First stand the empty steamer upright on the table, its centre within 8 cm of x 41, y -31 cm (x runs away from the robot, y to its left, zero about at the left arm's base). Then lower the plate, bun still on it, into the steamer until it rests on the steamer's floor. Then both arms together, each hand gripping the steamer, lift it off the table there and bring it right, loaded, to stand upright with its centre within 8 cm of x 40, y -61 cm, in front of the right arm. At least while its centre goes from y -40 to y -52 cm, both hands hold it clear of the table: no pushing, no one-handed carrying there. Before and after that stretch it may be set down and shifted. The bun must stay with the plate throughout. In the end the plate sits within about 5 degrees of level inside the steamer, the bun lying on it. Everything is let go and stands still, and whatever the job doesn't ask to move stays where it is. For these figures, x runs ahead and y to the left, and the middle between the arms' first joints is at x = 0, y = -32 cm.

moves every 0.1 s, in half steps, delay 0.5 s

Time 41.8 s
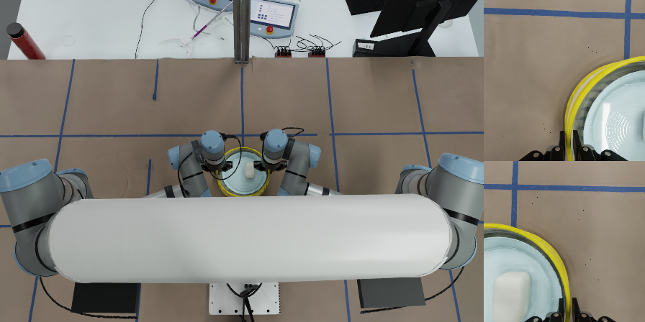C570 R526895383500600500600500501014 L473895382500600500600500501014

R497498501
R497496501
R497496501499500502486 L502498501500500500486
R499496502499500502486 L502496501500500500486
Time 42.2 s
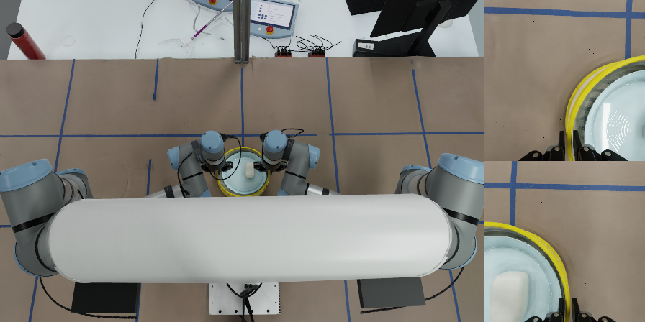C570 R526896382500600500600500501014 L473895382500600500600500501014

R499494502499500502486 L502494501500500500486
R501492503 L502492501
R501486503500500500492 L502486501500500500492
R501480503500500500492 L502480501500500500492
R501466503500500500492 L502466501500500500492
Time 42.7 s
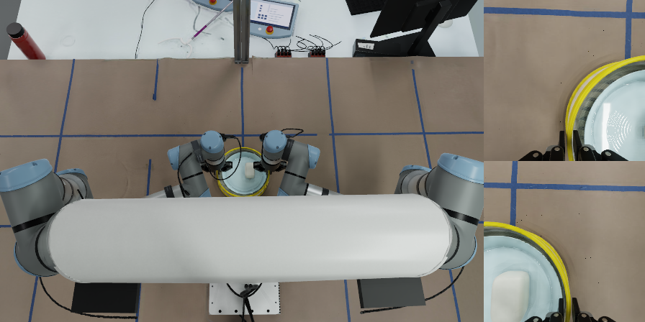C570 R526896382500600500600500501011 L473895382500600500600500501011

R501454503 L502454501
R501460503 L502460501
R501470503 L502470501
R501482503 L502482501
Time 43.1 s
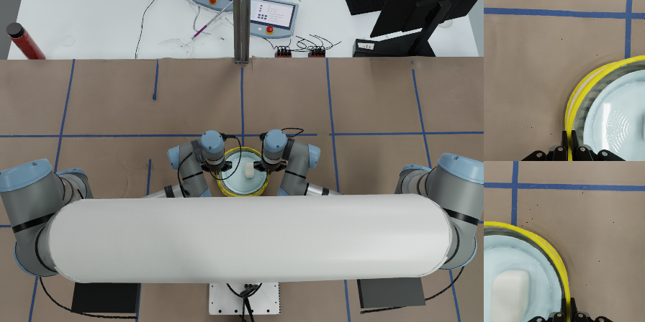C570 R526895382500600500600500501008 L473894382500600500600500501008

R501490503 L502490501
R501496503 L502496501
R500500500
hold
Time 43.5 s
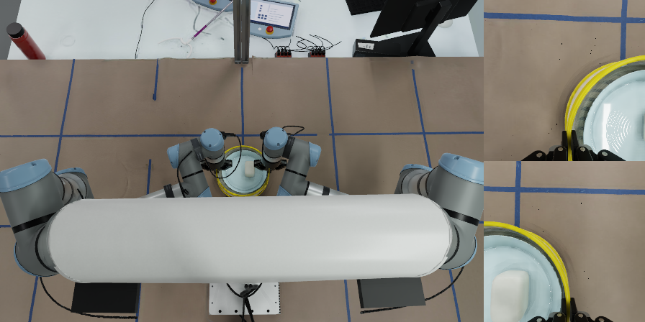C570 R526890382500600499600500501008 L473889382499600500600501501008

hold
hold
R510498499 L512500500
R522494499 L522494499
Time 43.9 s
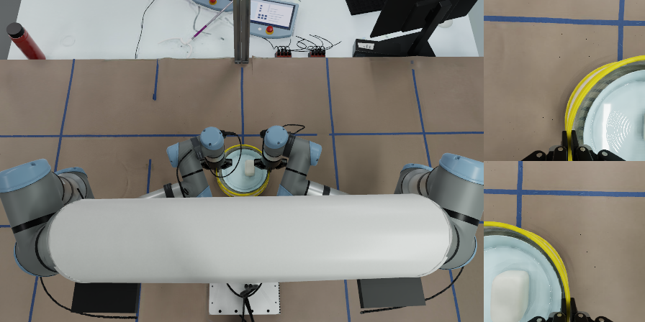C570 R526889383500600500600500501008 L473888382499600500600501501008

R527492498 L527492498
R536490498 L536490498
R542490497 L542492497
R544492496 L544492496
R548492498 L549492497
R542492497 L542494497
R543494498 L543496498
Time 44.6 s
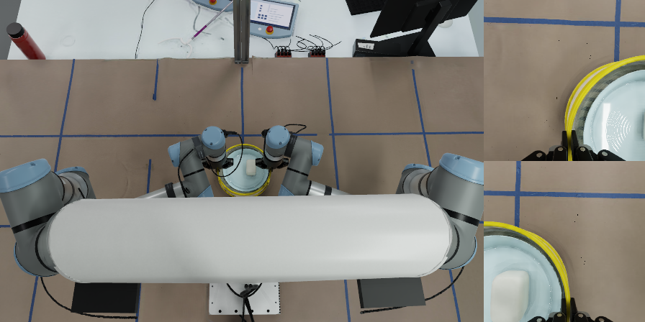C570 R528888383500600500600500501008 L475887383500600500600500501008

R543496498 L544498496
R546498497 L546500497
R549500497 L549500497
R549500497 L549500497
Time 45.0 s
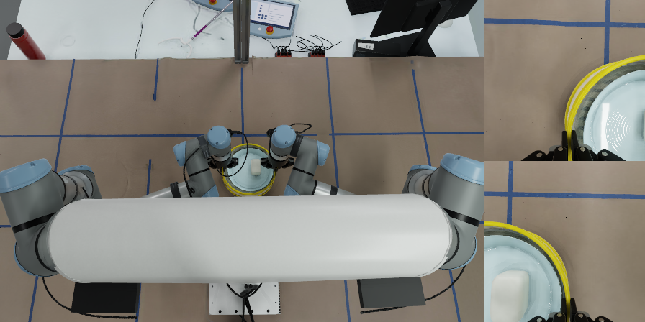C570 R533887383500600500600500501008 L480886383500600500600500501008

R550500498 L550500498
R543500498 L544500496
R543500498 L544502496
R544500496 L544502496
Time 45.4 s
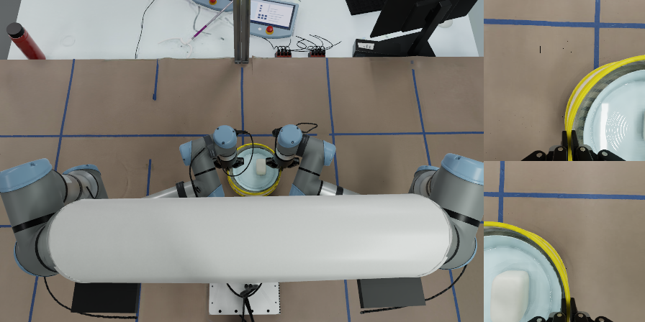C570 R538886383500600500600500501008 L485886383500600500600500501008

R546500497 L547502496
R549500497 L549502497
R549500497 L549502497
R550502498 L550502498
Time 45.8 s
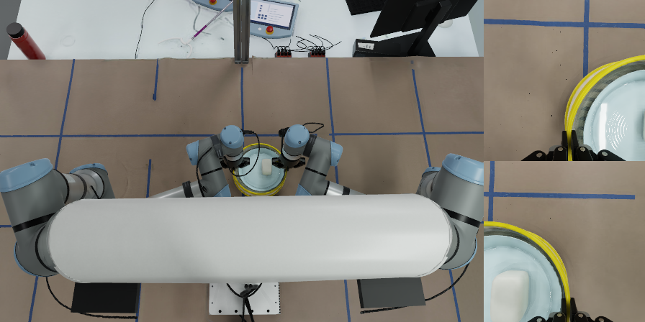C570 R544886383500600500600500501008 L491885383500600500600500501008

R543502498 L543502498
R543502498 L544502496
R544502496 L544502496
R546500497 L547502496
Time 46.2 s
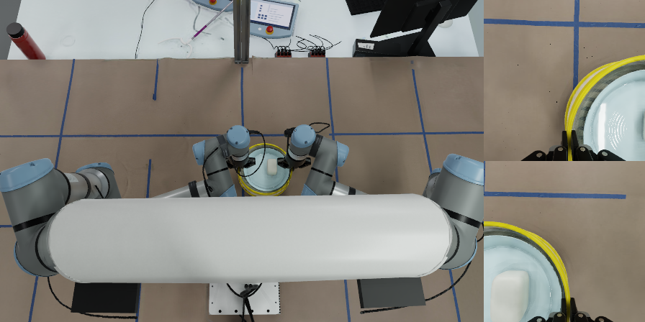C570 R550886383500600500600500501008 L497885382500600500600500501008

R549500497 L549502497
R550500498 L550502498
R550500498 L550502498
R543500498 L543502498
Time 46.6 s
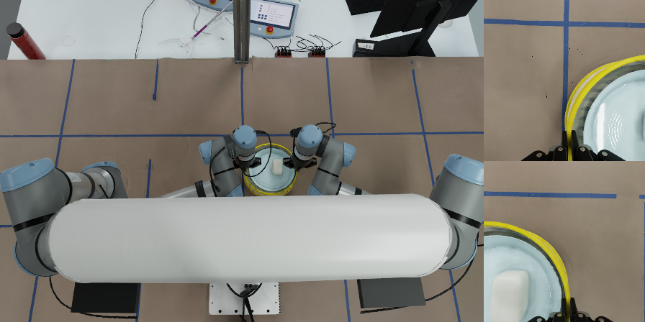C570 R555886383500600500600500501008 L502885382500600500600500501008

R543502498 L544502496
R544502496 L544502496
R546502497 L547502496
R549500497 L549502497
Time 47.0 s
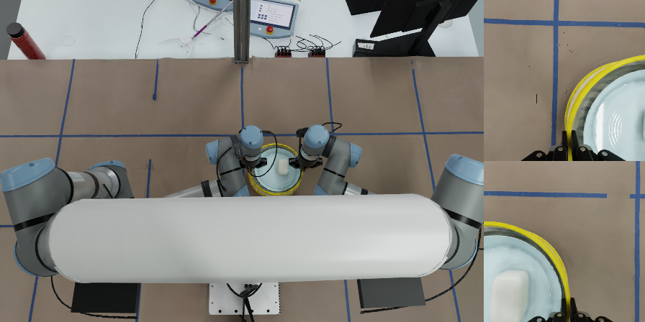C570 R561886383500600500600500501008 L508885382500600500600500501008

R550500498 L550502498
R550500498 L550502498
R543500498 L544502496
R544502496 L544502496
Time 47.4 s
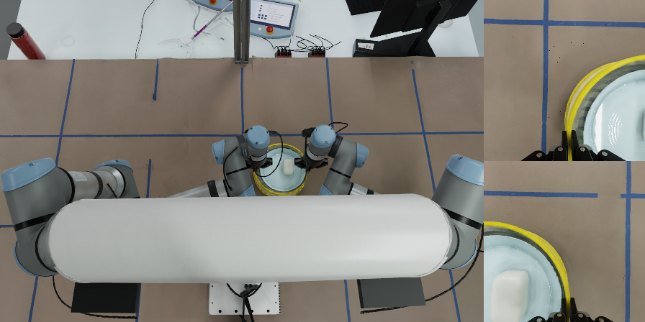C570 R566886383500600500600500501008 L513885382500600500600500501008

R544502496 L544502496
R546502497 L547502496
R549500497 L549502497
R550500498 L550502498
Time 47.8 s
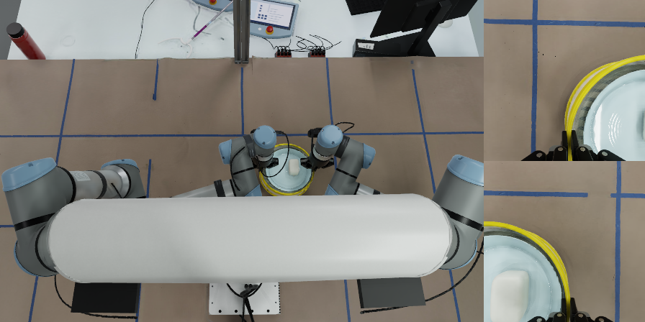C570 R572886383500600500600500501008 L519885382500600500600500501008

R550500498 L550502498
R543500498 L544502496
R543502498 L544504496
R544506496 L544506496
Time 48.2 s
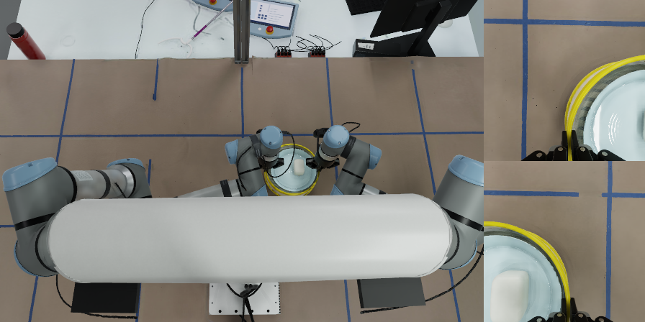C570 R577886382500600500600500501008 L524885382500600500600500501008

R546508497 L546508497
R547508496 L547510496
R544508496 L544510496
R542510497 L542512497
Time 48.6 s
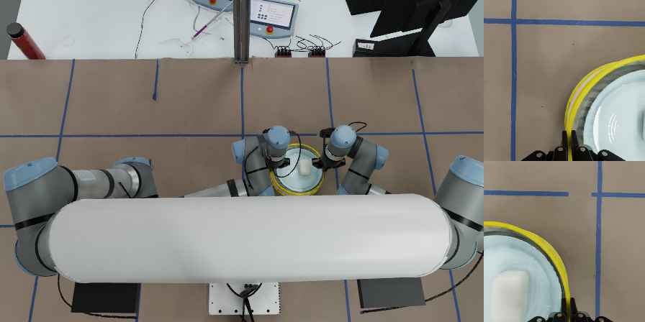C570 R582886383500600500600500501008 L529885382500600500600500501008

R537514497 L537514497
R534516497 L534516497
R532516498 L533516496
R527516498 L530516497
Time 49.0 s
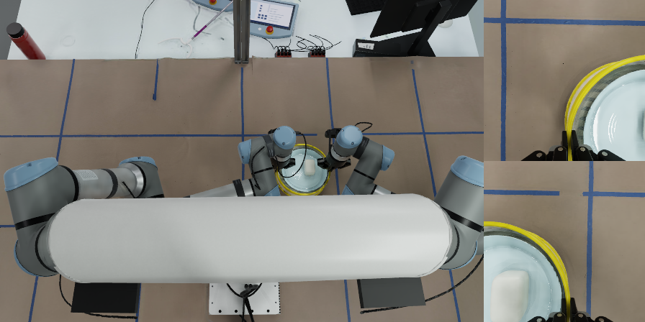C570 R588887382500600500600500501008 L535886382500600500600500501008

R525516497 L525516497
R521518496 L521518496
R518518497 L518518497
R515518498 L516518496
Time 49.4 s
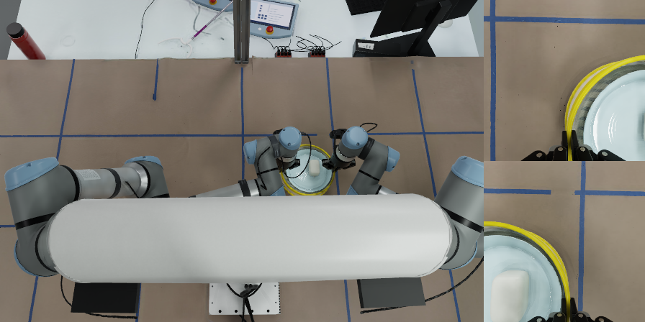C570 R593888382500600500600500501008 L539888382500600500600500501008

R514516497 L514516497
R511514497 L512514496
R509514496 L509514496
R507514497 L509514496
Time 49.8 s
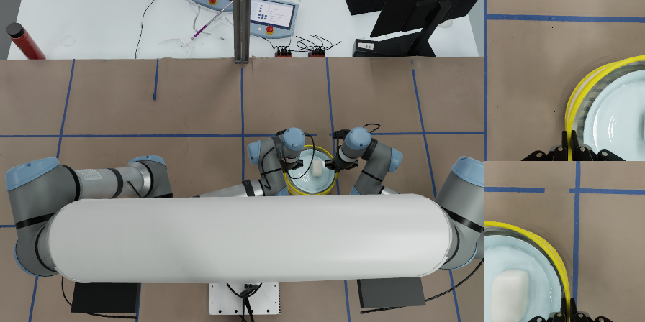C570 R595890382500600500600500501008 L542890382500600500600500501008

R507514497 L507512497
R505514496 L507512497
R505512496 L505512496
R505512496 L505510496
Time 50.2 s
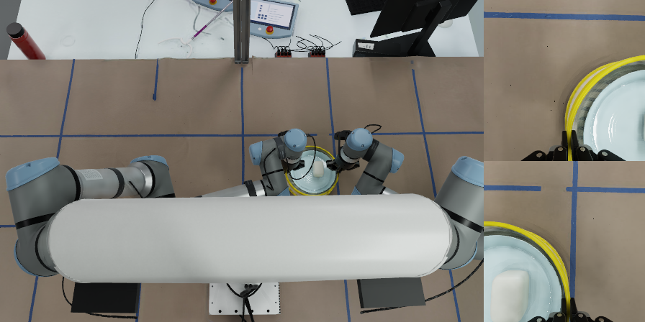C570 R596892382500600500600500501008 L543891382500600500600500501008

R505512496 L505510496
R505510496 L505510496
R502512497 L505510496
R502512497 L503510495
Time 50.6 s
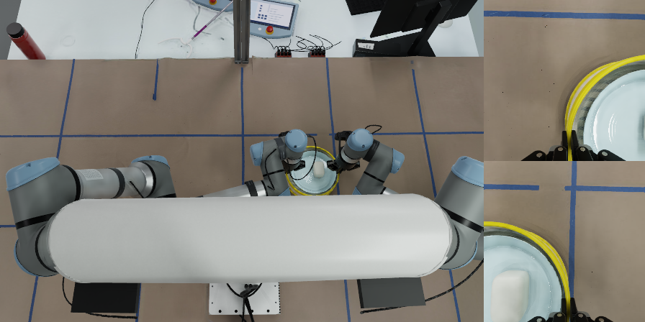C570 R597893383500600500600500501008 L544893382500600500600500501008

R502512497 L502510497
R500512496 L502510497
R500510496 L502508497
R500510496 L502508497
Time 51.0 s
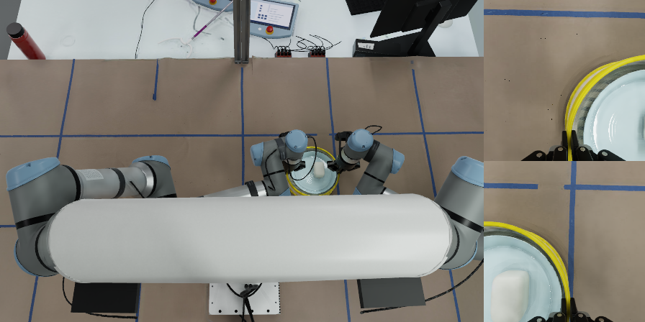C570 R597894383500600500600500501008 L544893382500600500600500501008

R500510496 L502508497
R499510497 L502508497
R499508497 L502506497
R501506498 L502504497
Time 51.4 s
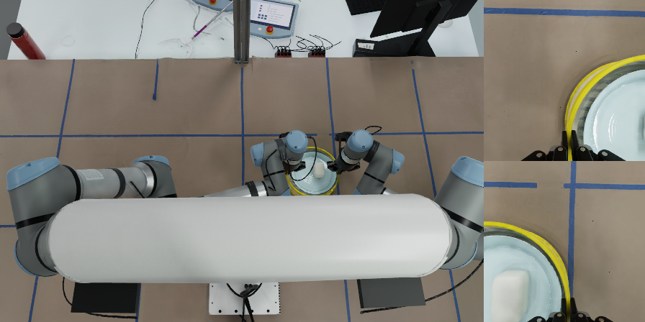C570 R597895382500600500600500501008 L544895382500600500600500501008

R499504497 L502504497
R499504497 L500504496
R499504497 L500504496
R499504497 L500504496
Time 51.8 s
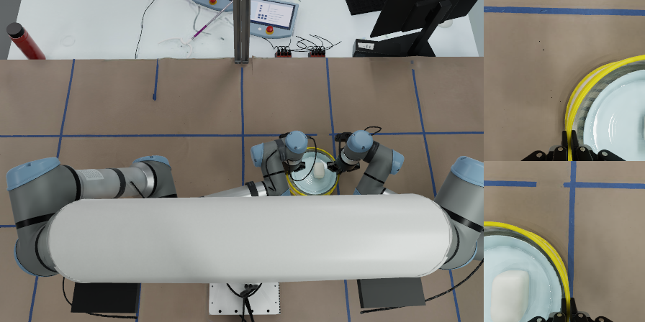C570 R598895382500600500600500501008 L544895382500600500600500501008

R499504497 L500504496
R499504497 L500504496
R499504497500498500520 L500504496500500500520
R499502497500498500520 L500504496500500500520
R499502497500498500520 L500504496500500500520
R499502497500500500520 L500504496500500500520
R502502497500500500515 L499504497500500500517
R502502497
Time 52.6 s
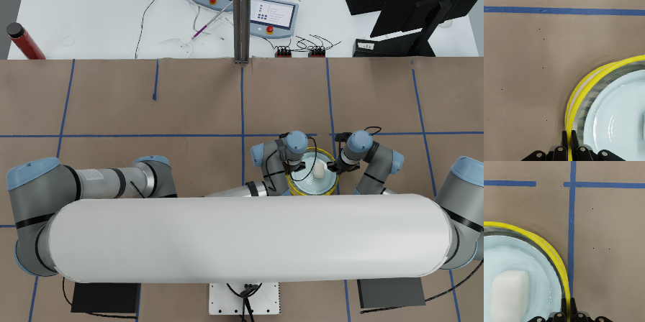C570 R598896382500600500600500501008 L544895382500600500600500501008

R502502497
R502502497
L498502499
L497502501
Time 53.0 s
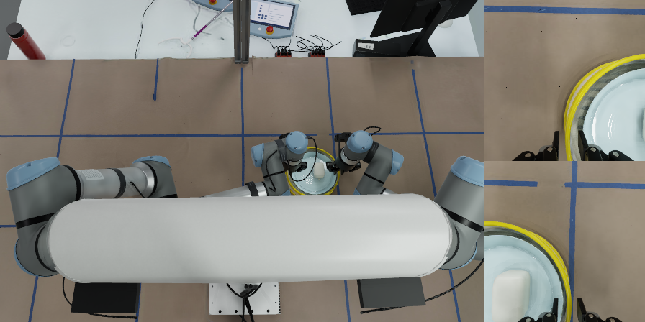C570 R597896382500600500600500501028 L545895382500600500600500501028

L497502501
hold
R499486502 L498488499
R499472502 L498472499
R506436501498500499517 L493436500500500500517
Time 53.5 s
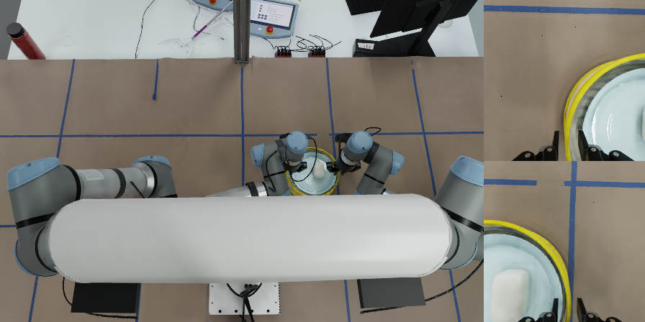C570 R597896382500600500600500501028 L545895382500600500600500501028

R515406502498500499517 L488404500500500500517
R527374502500500500532 L475372503500500500532
R539352500500500500532 L462350505500500500532
R535380500500500500522 L466378503500500500524
R526416499500500500515 L475414503500500500515
R516452500500500500506 L485450502500500500508
R509476501 L492474502
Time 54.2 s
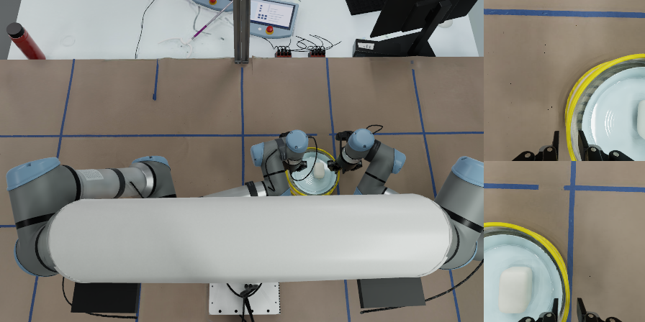C570 R598888382500600500600500501038 L544888381500600500600500501036

R504488500 L495486504
R503494502 L498492503
L498494503
hold
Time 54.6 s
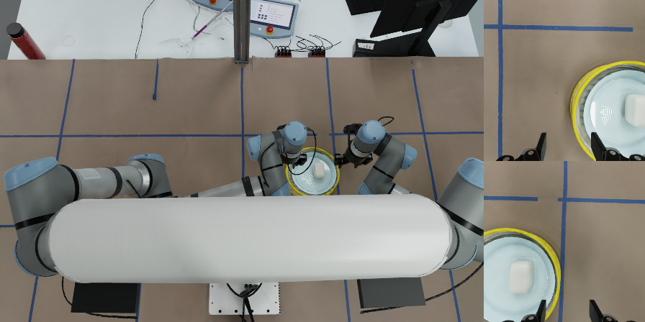C570 R602874382500600500600500501060 L540874381500600500600500501060

hold
hold
hold
hold
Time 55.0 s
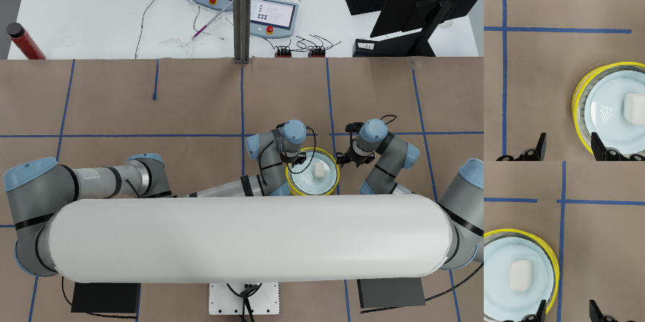C570 R603873382500600500600500501060 L540873381500600500600500501061

hold
hold
hold
hold
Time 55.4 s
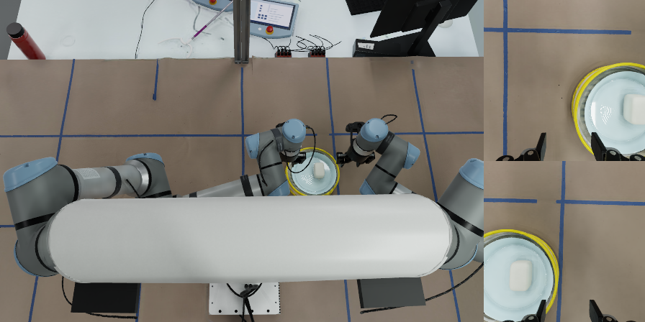C570 R603873382500600500600500501060 L539872382500600500600500501061

hold
hold
hold
hold
